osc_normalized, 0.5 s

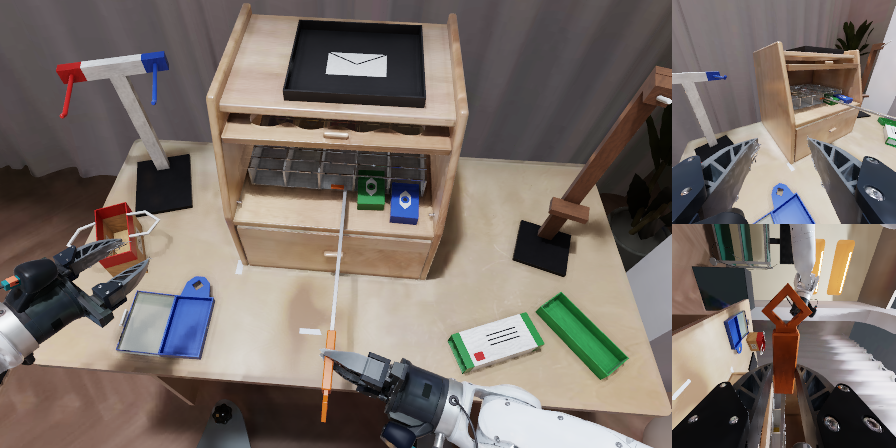R 271 -17 207, 31 95 1, 0 -1 100, 24. L 392 295 253, 82 -52 -26, -54 -84 0, 60. Camera 83 -40 821, 56 3 -83, 5 -100 0

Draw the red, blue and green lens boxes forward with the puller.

[-0.003, 0.037, -0.002, 0.000, 0.000, 0.000, 1.00, 0.000, 0.000, 0.000, 0.000, 0.000, 0.000, -0.36]
